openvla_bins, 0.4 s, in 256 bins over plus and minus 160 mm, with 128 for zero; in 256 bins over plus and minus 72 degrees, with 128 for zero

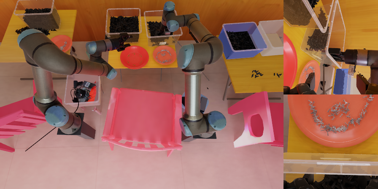R 184 -483 1350, -2 37 93, -99 10 -6, 74. L -82 -388 1136, 77 -34 53, 30 -54 -79, 70. Camera 1120, 2 -39 -92

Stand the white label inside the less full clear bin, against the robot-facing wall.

129 100 63 148 126 129 215 128 128 128 128 128 128 205
